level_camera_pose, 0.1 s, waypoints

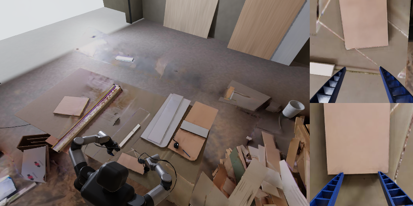R -90 1625 579, -27 96 11, 36 -1 93, 72. L -421 1560 724, 23 97 -12, -44 0 -90, 71. Camera 1641, 0 74 68, 100 0 0
R478906395473596511536499593072 L395890431523597488456500410071

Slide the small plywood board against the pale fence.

R465906399464592516539500592071 L395890431523597488456500410072
